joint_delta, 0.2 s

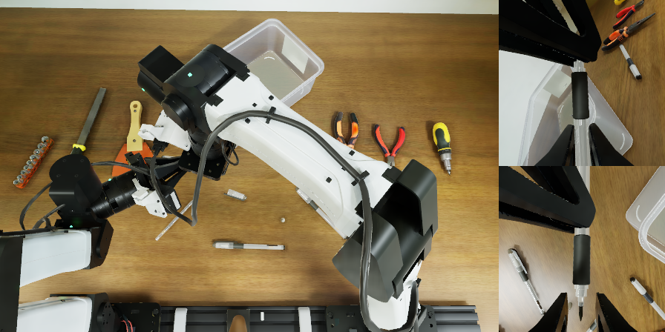R joints 48 117 112 -82 0 -23, 265 55 173, 3 4 -100, 95 -31 1, 20. L joints -1 85 9 59 57 63, 274 109 142, 52 -84 -15, -63 -26 -74, 10. Camera 39 -1 747, 36 -1 -93, 1 -100 1

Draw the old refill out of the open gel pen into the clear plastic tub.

R500500500500499501480 L500500500500499500490
